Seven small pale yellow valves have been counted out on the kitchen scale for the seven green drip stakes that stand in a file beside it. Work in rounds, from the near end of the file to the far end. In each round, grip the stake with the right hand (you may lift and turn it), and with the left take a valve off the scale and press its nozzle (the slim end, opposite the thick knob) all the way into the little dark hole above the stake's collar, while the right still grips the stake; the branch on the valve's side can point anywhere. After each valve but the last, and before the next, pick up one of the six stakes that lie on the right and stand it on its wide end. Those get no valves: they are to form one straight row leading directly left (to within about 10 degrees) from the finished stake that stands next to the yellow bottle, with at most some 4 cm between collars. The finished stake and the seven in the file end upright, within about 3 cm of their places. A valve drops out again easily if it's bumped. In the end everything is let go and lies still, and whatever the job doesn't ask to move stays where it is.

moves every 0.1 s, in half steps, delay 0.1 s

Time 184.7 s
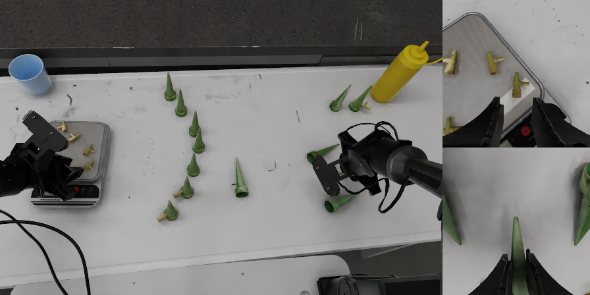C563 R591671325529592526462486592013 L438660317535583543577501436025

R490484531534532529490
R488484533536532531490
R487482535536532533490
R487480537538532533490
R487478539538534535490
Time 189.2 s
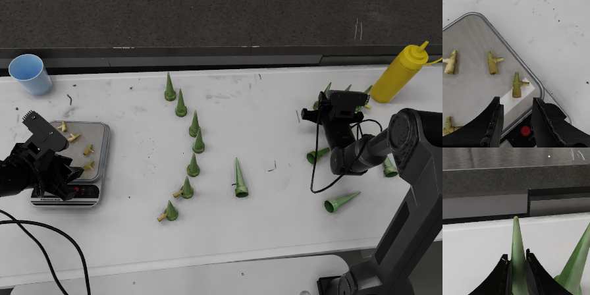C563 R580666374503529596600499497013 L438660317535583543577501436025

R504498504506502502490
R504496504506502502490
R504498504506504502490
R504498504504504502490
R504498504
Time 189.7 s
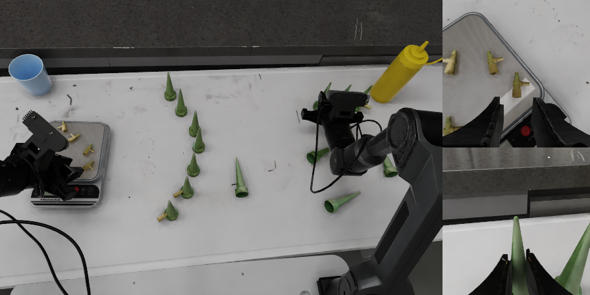C563 R580666374503528596600499497013 L438660317535583543577501436025

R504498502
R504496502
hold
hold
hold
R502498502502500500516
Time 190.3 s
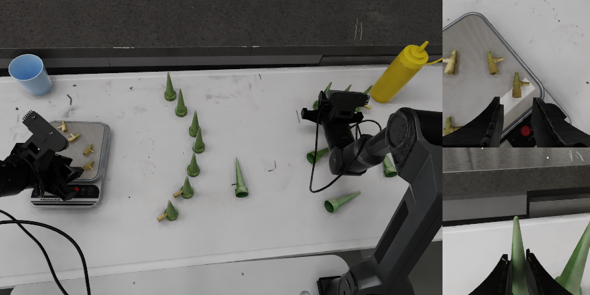C563 R580666374504528596600500496013 L438660317535583543577501436025

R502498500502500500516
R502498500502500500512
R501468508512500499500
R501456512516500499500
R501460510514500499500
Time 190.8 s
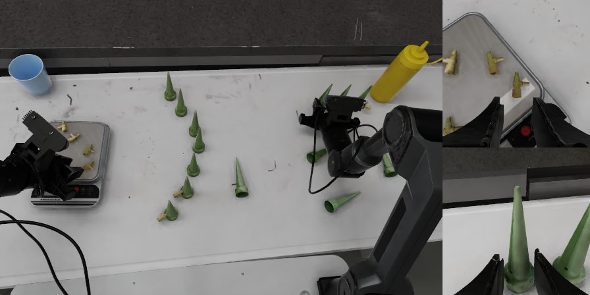C563 R580671373504534594600500496027 L438660317535583543577501436025

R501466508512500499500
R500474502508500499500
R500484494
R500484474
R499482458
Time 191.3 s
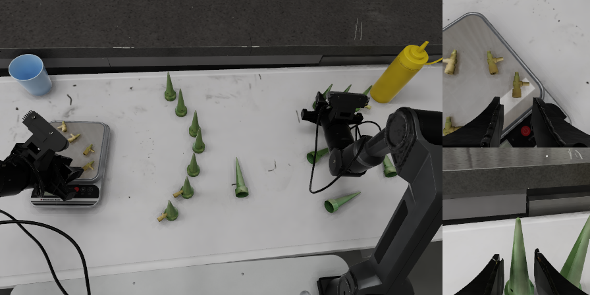C563 R580666373504528596600500496027 L438660317535583543577501436025

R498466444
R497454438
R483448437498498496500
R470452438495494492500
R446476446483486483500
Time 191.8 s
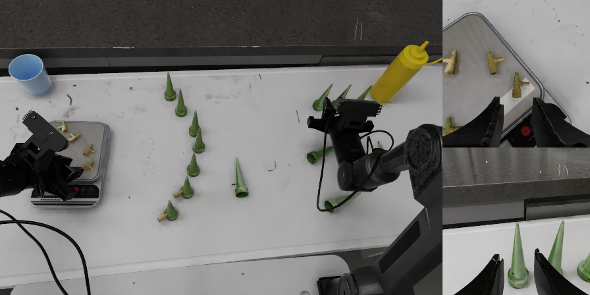C563 R580656362504526596600500495027 L438660317535583543577501436025

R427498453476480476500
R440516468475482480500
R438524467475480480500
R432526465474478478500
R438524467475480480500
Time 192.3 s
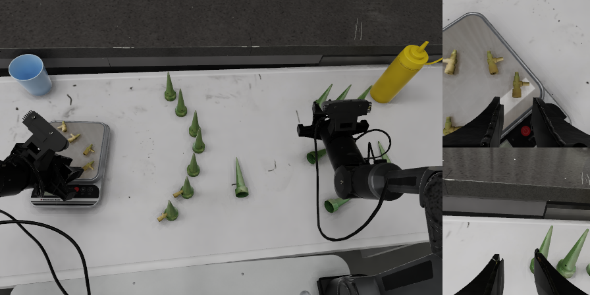C563 R568650355497534594599488507027 L438660317535583543577501436025

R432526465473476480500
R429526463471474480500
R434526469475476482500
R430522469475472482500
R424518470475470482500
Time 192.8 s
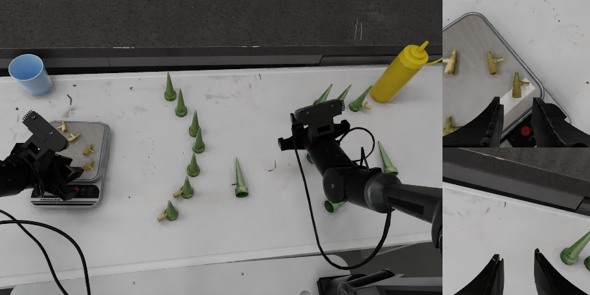C563 R555651348487546588595479525027 L438660317535583543577501436025

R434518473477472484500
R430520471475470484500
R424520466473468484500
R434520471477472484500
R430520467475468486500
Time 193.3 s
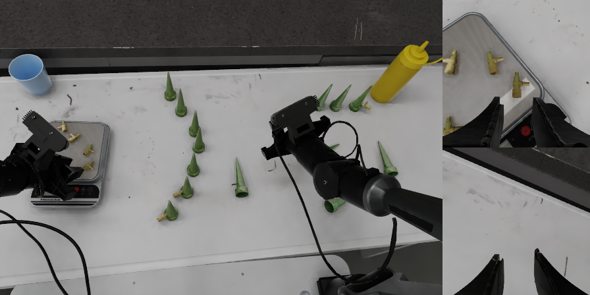C563 R541650343476557579586475544027 L438660317535583543577501436025

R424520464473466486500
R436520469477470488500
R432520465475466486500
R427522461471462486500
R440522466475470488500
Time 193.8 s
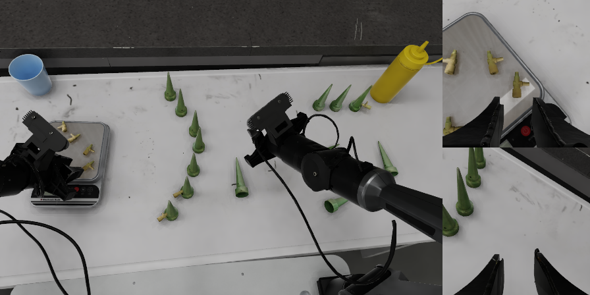C563 R529649338465566567575477562027 L438660317535583543577501436025

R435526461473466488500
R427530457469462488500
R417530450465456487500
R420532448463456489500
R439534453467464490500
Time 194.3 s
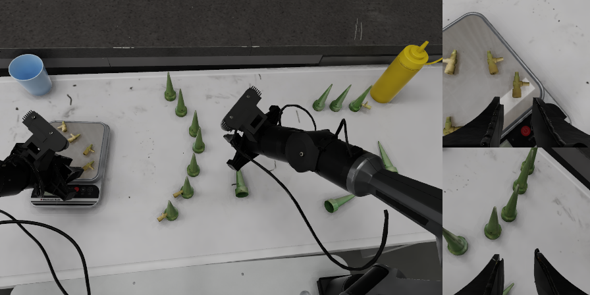C563 R515648333455574550558482579027 L438660317535583543577501436025

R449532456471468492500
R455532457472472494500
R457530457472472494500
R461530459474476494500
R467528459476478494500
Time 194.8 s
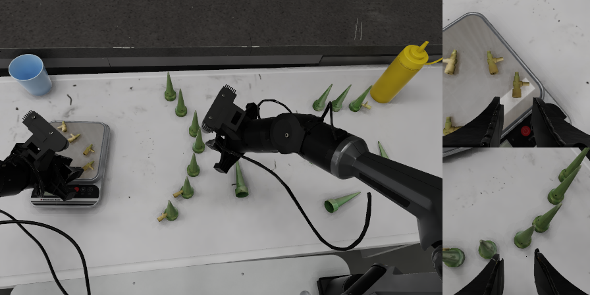C563 R506648329449579535544488589027 L438660317535583543577501436025

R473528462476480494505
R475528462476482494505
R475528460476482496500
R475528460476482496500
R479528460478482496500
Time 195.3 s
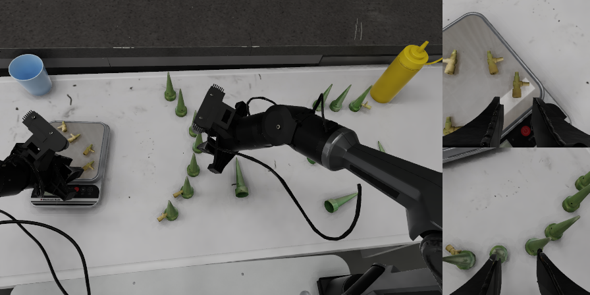C563 R502648328448580528537492592031 L438660317535583543577501436025

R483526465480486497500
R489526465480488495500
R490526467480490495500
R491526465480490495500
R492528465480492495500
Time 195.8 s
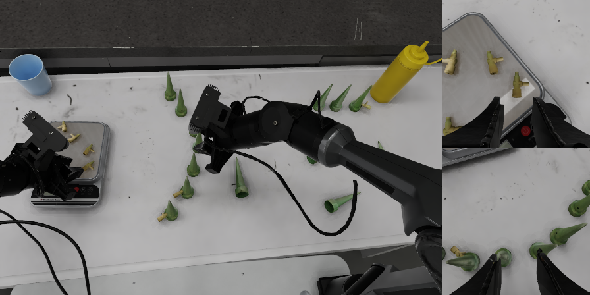C563 R501648327447581525534493594031 L438660317535583543577501436025

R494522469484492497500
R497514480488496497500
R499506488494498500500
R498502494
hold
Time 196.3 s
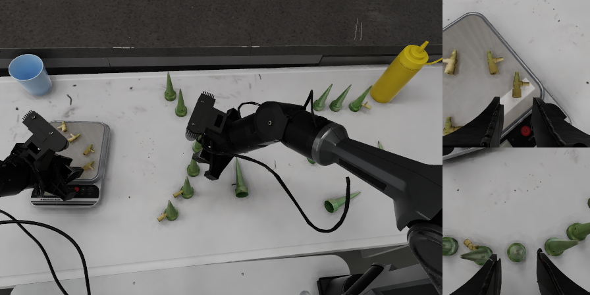C563 R500651323448583518531499595031 L438660317535583543577501436025

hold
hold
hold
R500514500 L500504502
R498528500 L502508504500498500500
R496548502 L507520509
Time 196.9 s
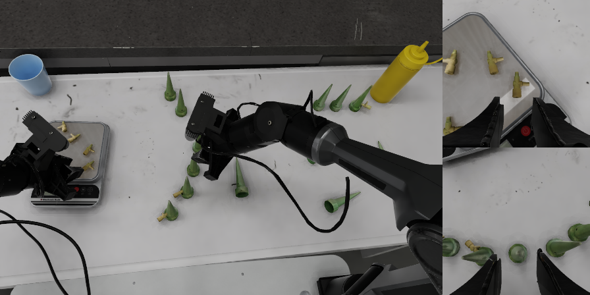C563 R500651323447583517531500595031 L438660317535583543577501436025

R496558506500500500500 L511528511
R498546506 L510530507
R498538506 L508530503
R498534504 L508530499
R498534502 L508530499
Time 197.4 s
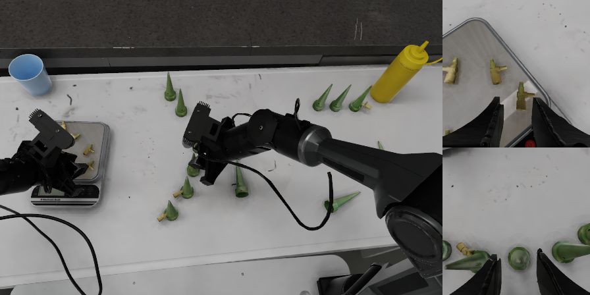C563 R498660324447583517531501595031 L439663320534582545578502437025

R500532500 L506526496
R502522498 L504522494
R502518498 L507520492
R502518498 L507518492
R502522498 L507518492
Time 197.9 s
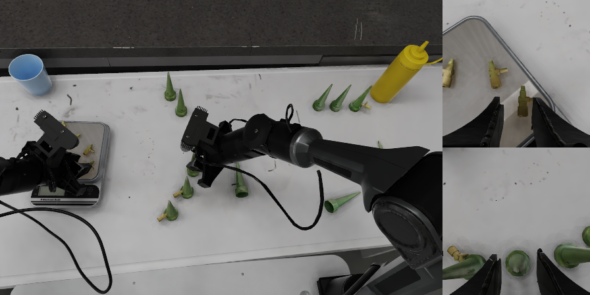C563 R497664324446583517531500595031 L440665322534582546578502437025

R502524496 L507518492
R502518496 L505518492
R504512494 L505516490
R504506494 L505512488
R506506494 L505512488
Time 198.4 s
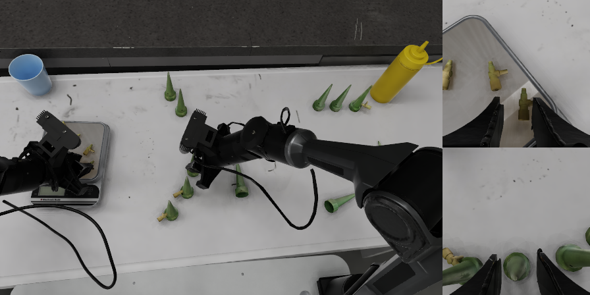C563 R497667325446583518532500595031 L440666322534582546578502437025

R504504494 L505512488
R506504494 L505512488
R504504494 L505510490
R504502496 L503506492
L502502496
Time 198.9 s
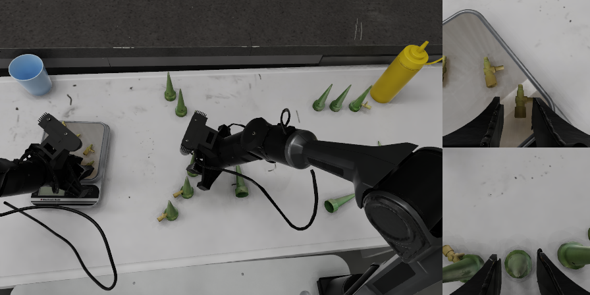C563 R497668324447583517531500595031 L441668321534583544578502437025

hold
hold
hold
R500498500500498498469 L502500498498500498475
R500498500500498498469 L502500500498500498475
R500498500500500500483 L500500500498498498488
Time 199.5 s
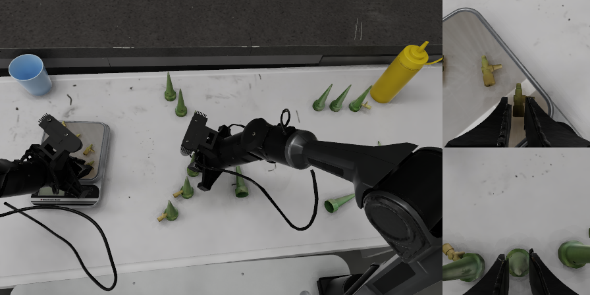C563 R497668324447583517531500595016 L441668321535583544577501437010

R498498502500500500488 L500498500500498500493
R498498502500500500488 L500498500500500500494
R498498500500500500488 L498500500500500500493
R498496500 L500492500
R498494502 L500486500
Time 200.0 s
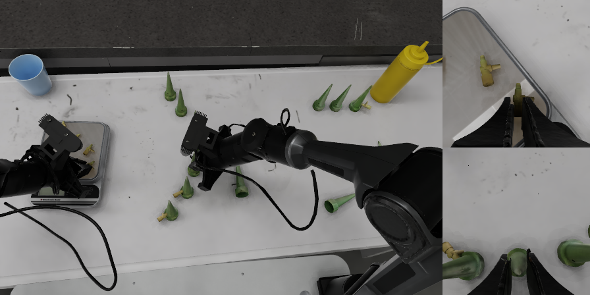C563 R498668324448584517531500595014 L441668321535583543578500437007

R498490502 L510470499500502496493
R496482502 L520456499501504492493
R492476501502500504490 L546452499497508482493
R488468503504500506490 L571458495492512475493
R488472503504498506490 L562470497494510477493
